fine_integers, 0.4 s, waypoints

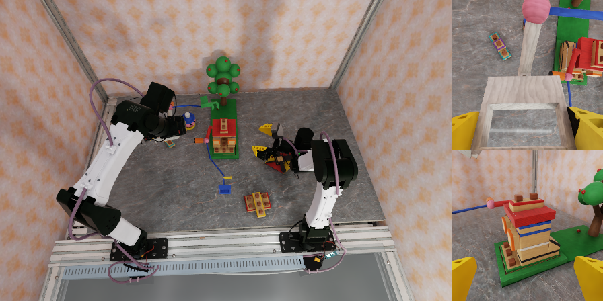R 380 -156 125, 40 92 -4, 92 -40 -1, 92. L 321 173 282, 48 -5 -88, 10 -99 12, 78. Camera -175 4 956, 52 -3 -85, -5 -100 0
37964,-15572,12537,-15468,-10036,-14733,9237,32126,17286,28178,29538,1931,7484,7784

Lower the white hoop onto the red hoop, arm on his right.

37967,-15573,12551,-15456,-10055,-14736,9226,35067,11546,27346,27946,-3273,6370,3670
